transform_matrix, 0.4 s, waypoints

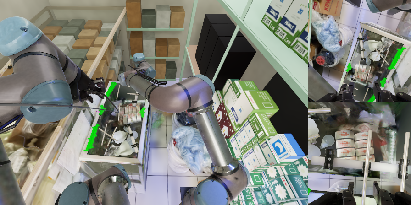R 744 46 54, 0 0 -100, 100 0 0, 36. L 279 172 483, 37 -13 -92, -24 94 -24, 36. Camera -110 -31 894, 66 -2 -75, -2 -100 1
right matrix: -0.003 1.000 0.000 0.744 1.000 0.003 0.005 0.046 0.005 0.000 -1.000 0.054; gripper: 0.036
left matrix: -0.896 -0.238 0.375 0.279 -0.307 0.942 -0.135 0.172 -0.321 -0.236 -0.917 0.483; gripper: 0.036

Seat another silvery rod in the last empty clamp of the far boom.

right matrix: -0.496 0.868 -0.002 0.712 0.868 0.496 0.002 0.102 0.003 -0.001 -1.000 0.051
left matrix: -0.895 -0.240 0.377 0.278 -0.310 0.941 -0.137 0.172 -0.322 -0.239 -0.916 0.482
